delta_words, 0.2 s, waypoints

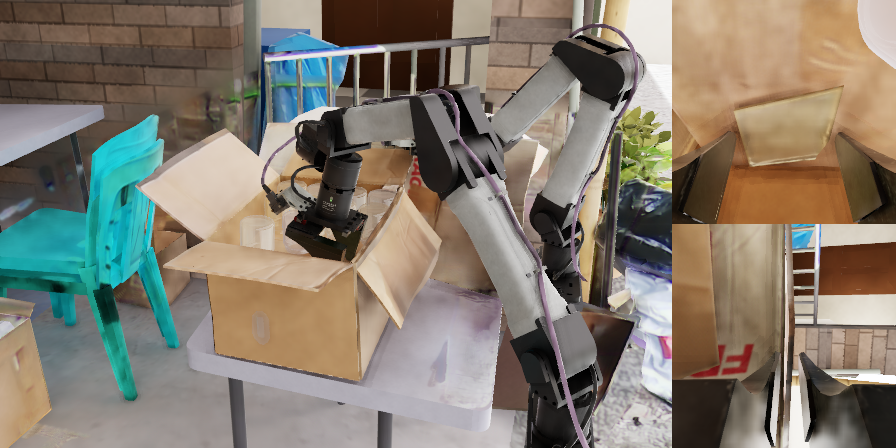R 181 410 1477, -44 12 89, 5 -99 16, 16. L 1 546 1107, -23 97 7, 32 0 95, 87. Camera 693, 0 39 92, 100 1 0

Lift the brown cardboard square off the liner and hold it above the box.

R near 1 tipaway 0 close 1 L down 2 tipaway 0
